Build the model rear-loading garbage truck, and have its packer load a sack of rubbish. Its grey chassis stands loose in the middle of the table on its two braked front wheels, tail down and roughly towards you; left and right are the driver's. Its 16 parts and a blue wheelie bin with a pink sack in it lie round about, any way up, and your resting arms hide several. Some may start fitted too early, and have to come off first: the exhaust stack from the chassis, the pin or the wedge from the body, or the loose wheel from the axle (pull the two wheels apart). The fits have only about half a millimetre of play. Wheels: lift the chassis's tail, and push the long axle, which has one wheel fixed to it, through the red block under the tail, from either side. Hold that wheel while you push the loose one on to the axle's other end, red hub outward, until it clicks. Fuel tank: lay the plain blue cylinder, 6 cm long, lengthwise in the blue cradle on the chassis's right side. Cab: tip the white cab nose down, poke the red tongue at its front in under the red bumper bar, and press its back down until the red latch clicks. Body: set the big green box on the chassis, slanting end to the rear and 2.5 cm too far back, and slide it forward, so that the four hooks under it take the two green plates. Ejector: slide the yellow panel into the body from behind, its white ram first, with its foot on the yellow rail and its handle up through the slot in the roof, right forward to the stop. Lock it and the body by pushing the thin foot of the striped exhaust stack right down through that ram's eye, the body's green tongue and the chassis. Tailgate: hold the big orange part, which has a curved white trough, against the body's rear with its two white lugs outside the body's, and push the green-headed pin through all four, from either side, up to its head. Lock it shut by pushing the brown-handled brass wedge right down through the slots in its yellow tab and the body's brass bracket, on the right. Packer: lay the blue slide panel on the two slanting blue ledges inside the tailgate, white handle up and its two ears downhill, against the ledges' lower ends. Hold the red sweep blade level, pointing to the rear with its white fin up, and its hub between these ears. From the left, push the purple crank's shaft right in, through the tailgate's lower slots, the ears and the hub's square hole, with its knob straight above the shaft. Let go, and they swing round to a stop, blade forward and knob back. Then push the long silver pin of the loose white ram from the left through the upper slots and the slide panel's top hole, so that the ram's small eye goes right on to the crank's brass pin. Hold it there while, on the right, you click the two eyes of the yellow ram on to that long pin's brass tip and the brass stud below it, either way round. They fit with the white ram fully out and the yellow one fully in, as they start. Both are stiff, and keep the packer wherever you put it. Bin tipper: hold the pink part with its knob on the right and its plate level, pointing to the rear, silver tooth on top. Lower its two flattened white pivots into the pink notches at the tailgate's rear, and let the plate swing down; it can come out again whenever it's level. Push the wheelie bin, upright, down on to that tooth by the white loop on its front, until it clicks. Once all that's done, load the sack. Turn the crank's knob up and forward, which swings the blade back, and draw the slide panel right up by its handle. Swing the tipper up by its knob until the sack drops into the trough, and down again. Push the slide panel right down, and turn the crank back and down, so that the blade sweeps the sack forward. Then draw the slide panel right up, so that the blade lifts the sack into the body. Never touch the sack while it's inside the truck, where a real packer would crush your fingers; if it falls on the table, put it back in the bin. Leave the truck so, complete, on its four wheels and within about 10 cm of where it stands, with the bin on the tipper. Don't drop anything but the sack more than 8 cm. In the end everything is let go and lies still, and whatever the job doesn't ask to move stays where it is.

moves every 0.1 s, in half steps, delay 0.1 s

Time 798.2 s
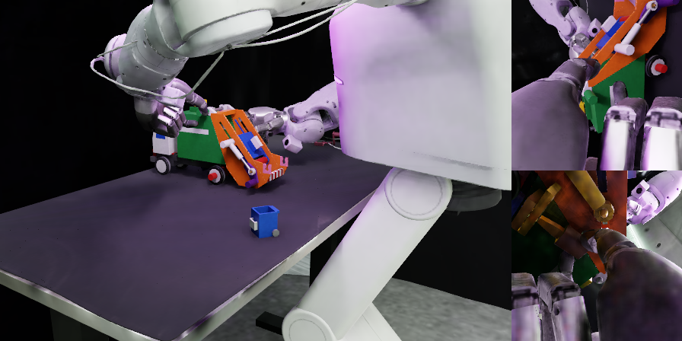C516 R488559547452521415587497450016e600514574 L467543498577544546438567540025e487491393

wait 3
R502502499
R502504499
R500506500
R500506500
R500508500
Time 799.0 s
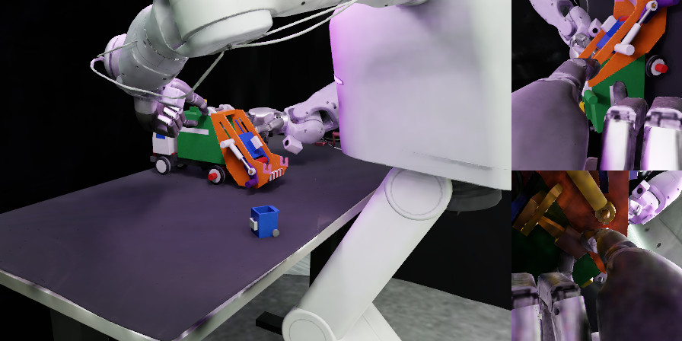C516 R488560547452521415587497450016e600514574 L467543498577544546438567540025e487491393

R500508500e503518488
R502508499e505518487
R504510498
R501504497
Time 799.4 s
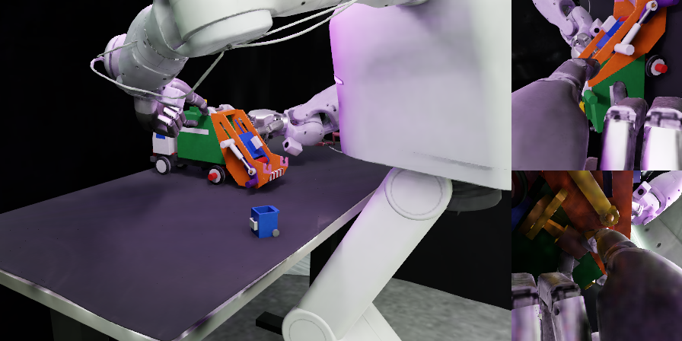C516 R488561547452521415586497450016e600516572 L467543498577544546438567540025e487491393

hold
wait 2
R500504500
R500506500
R500506500
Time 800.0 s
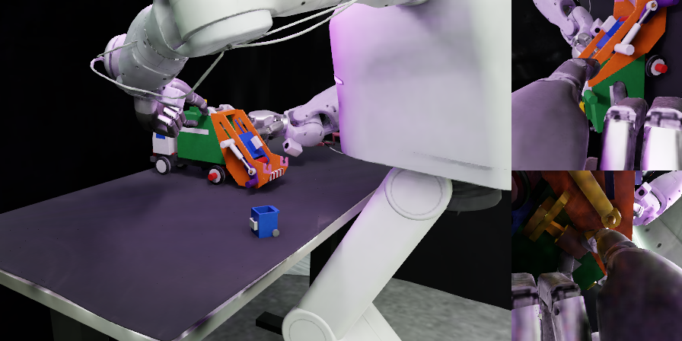C516 R488562547452521415586497450016e600516572 L467543498577544546438567540025e487491393

R500506500
R502508499
R502506499e501514488
R502506499e503516488
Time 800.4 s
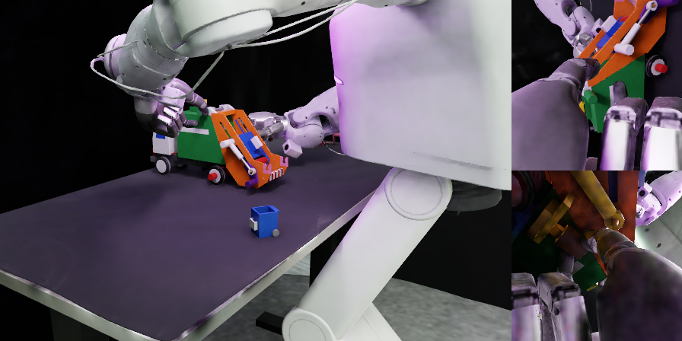C516 R488563547452521415587497450016e600517571 L467543498577544546438567540025e487491393

R501510497
R499508498
R500500500
R500500500
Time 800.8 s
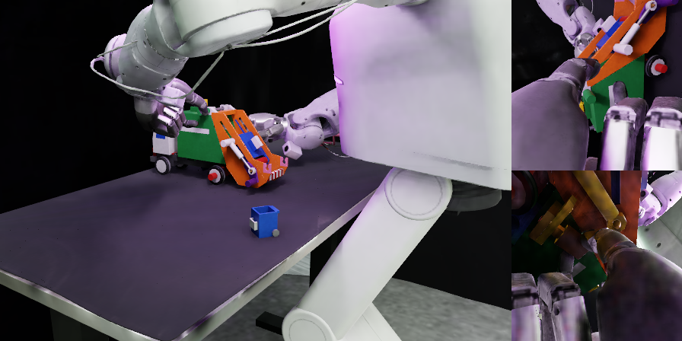C516 R488563548451521415586497450016e600519570 L467543498577544546438567540025e487491393

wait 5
R502500499
R502502499
R500506500
R500504500
R500500500
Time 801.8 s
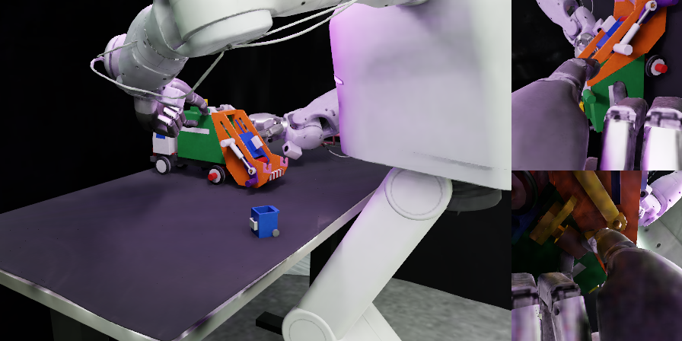C516 R488563548452521415587497450016e600519570 L467543498577544546438567540025e487491393

hold
R500498500
hold
hold
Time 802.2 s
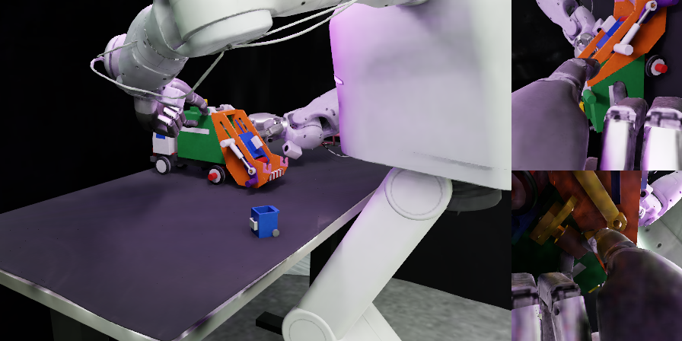C516 R488563548452521415587497450016e600519570 L467543498577544546438567540025e487491393

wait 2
R501500502500500500517
R500500500500500500517
R500500500501500502513
hold
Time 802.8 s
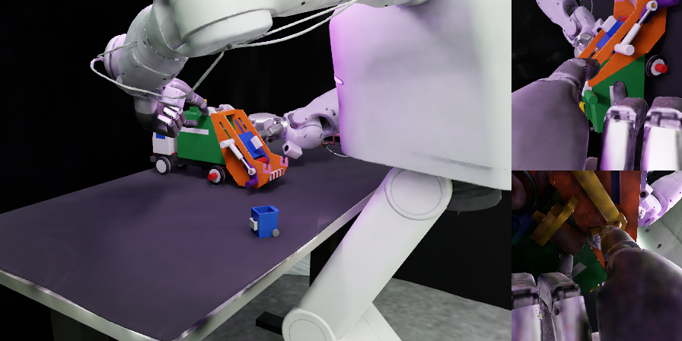C516 R488563548452521415587497450028e600519570 L467543498577544546438567540025e487491393

hold
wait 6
R505498507
R507498512
R508498514
